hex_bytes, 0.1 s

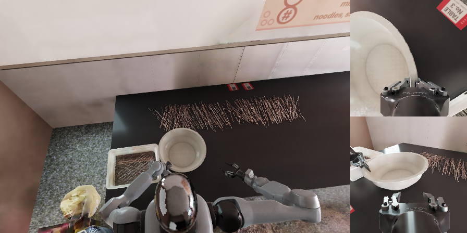R 322 1348 482, -61 49 61, 72 4 69, 60. L -72 1453 517, 28 89 35, -55 45 -70, 10. Camera 1543, -2 82 57, 100 3 0

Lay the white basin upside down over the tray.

80080080080080080065E7FE7B876E800800800FF0
